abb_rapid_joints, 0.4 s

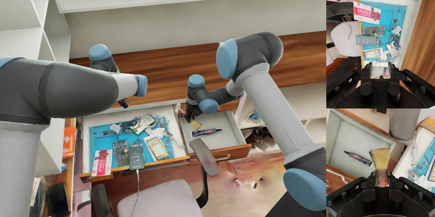R joints -180 -14 83 -159 -90 167, 655 -268 266, 0 0 -100, -23 97 0, 23. L joints -212 -36 79 -137 -101 -115, 685 75 532, -3 -21 -98, 99 -14 0, 42. Camera -119 229 1431, 59 -25 -77, -39 -92 0
T_ROB_R: MoveAbsJ [-180.0,-14.3,83.3,-159.2,-90.0,166.5], vmax, fine, tool0;
T_ROB_R: g_MoveTo 23.4;
T_ROB_L: MoveAbsJ [-212.2,-36.4,78.8,-137.3,-101.1,-114.8], vmax, fine, tool0;
T_ROB_L: g_MoveTo 41.9;

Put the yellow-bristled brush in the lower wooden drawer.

T_ROB_R: MoveAbsJ [-185.9,-6.1,78.3,-162.0,-90.1,142.8], vmax, fine, tool0;
T_ROB_R: g_MoveTo 0.0;
T_ROB_L: g_MoveTo 42.0;
